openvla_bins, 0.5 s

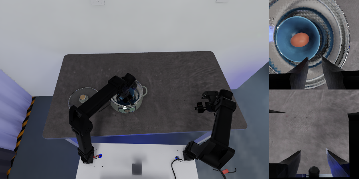R 426 113 910, -5 13 99, 100 -5 5, 54. L -59 48 943, 6 29 95, 57 78 -27, 25. Camera 986, 2 -53 -85

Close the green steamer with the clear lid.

128 128 128 128 128 128 153 78 129 111 154 120 85 106
